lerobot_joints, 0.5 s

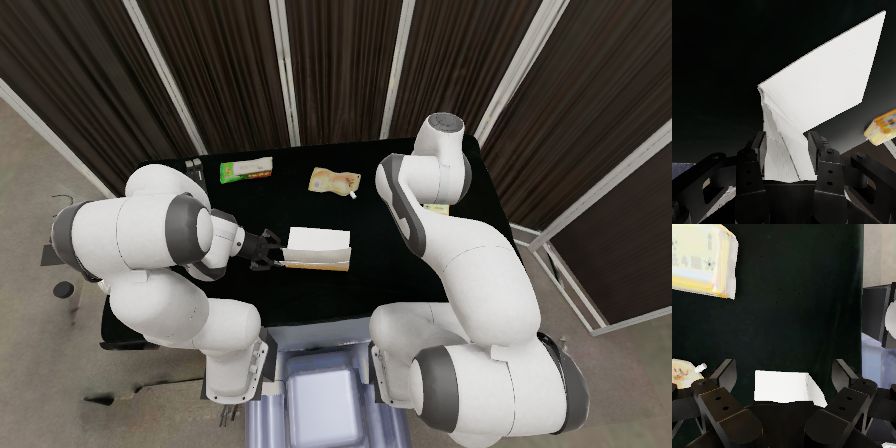R joints 1 -40 -1 -154 1 113 45, 331 -246 305, -1 2 -100, -100 0 1, 85. L joints -2 -4 7 -168 -73 129 -34, 273 133 85, 0 -75 -66, 86 -34 39, 38. Camera -175 -42 1151, 47 0 -88, 2 -100 1
{"right_j1.pos": 0.6, "right_j2.pos": -40.1, "right_j3.pos": -0.6, "right_j4.pos": -153.7, "right_j5.pos": 0.8, "right_j6.pos": 113.4, "right_j7.pos": 44.8, "right_grip.pos": 100, "left_j1.pos": -2.5, "left_j2.pos": -3.5, "left_j3.pos": 6.8, "left_j4.pos": -168.4, "left_j5.pos": -73.2, "left_j6.pos": 129.1, "left_j7.pos": -33.7, "left_grip.pos": 45}

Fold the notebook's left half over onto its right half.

{"right_j1.pos": 0.6, "right_j2.pos": -40.1, "right_j3.pos": -0.6, "right_j4.pos": -153.7, "right_j5.pos": 0.8, "right_j6.pos": 113.4, "right_j7.pos": 44.8, "right_grip.pos": 100, "left_j1.pos": -3.9, "left_j2.pos": -4.4, "left_j3.pos": 4.3, "left_j4.pos": -166.2, "left_j5.pos": -70.6, "left_j6.pos": 131.2, "left_j7.pos": -61.8, "left_grip.pos": 42}
